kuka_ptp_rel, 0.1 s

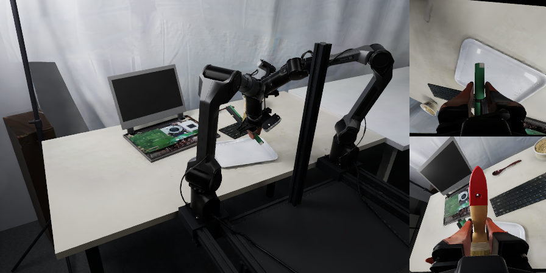R joints 49 74 -52 -40 30 89, 291 -66 231, 71 32 -63, 0 -89 -45, 25. L joints -62 96 -64 1 42 109, 191 -30 111, 21 -27 -94, -13 94 -30, 18. Camera -639 630 665, 78 -41 -48, -47 -88 0

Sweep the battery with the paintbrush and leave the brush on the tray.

R: PTP_REL {A1 -1.77, A2 3.00, A3 -5.67, A4 3.53, A5 0.92, A6 -4.90}
R: GRIP(0.0)
L: GRIP(0.0)
